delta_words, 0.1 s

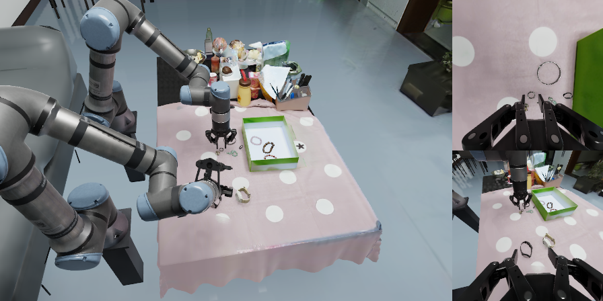R -39 831 615, 12 74 66, 98 0 -17, 71. L -22 966 949, 0 100 0, 100 0 8, 34. Camera 996, 0 72 69, 100 0 0

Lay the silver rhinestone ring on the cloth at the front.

R right 0 open 1 L down 14 close 1
